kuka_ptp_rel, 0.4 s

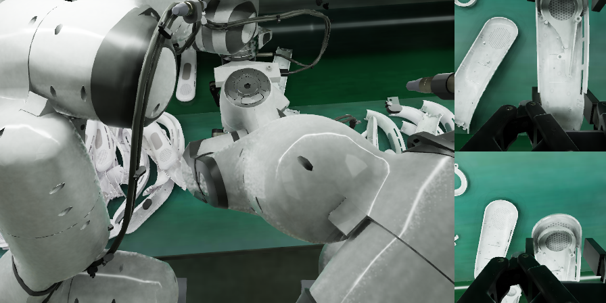R joints -27 -20 71 -161 31 162 16, 348 0 123, 23 0 -97, 3 100 1, 59. L joints -6 20 -16 -121 -4 123 -27, 452 11 106, -32 -3 -95, -12 99 1, 48. Camera -96 11 939, 47 3 -88, 2 -100 -2

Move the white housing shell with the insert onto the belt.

R: PTP_REL {A1 2.89, A2 -2.41, A3 -3.05, A4 -0.04, A5 1.23, A6 -2.79, A7 -1.09}
R: GRIP(58.9)
L: GRIP(7.8)
